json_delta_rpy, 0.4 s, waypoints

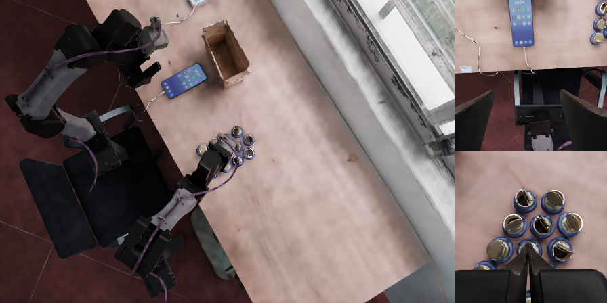R 395 -8 64, 73 42 -54, 49 -87 0, 0. L 273 273 316, 48 1 -88, 0 -100 -1, 87. Camera 309 -191 1289, 7 14 -99, 89 -46 0

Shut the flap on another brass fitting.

{"right": {"position": {"x": 2.6, "y": -0.3, "z": -4.7}, "rotation": {"roll": -1.5, "pitch": -0.6, "yaw": 0.8}}, "left": {"position": {"x": 0.1, "y": 0.0, "z": 0.2}, "rotation": {"roll": 0.0, "pitch": -0.1, "yaw": 0.0}}}
